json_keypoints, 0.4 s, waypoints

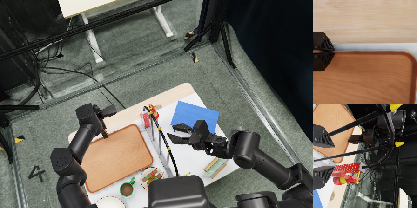R 395 -53 274, 49 69 -54, 76 -64 -13, 40. L 506 298 18, -14 -5 -99, -93 -33 14, 4. Camera 17 39 1359, 44 -3 -90, -11 -99 -2
{"right": {"points": [336.8, -135.7, 338.5, 372.5, -34.2, 277.5, 418.0, -72.5, 269.9]}, "left": {"points": [522.7, 304.1, 136.6, 495.0, 294.1, 19.6, 517.7, 302.2, 16.1]}}

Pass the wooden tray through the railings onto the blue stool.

{"right": {"points": [317.9, -157.2, 349.4, 347.4, -49.5, 296.0, 398.5, -81.6, 293.8]}, "left": {"points": [522.1, 305.0, 154.6, 496.4, 296.3, 37.3, 515.1, 302.9, 34.4]}}
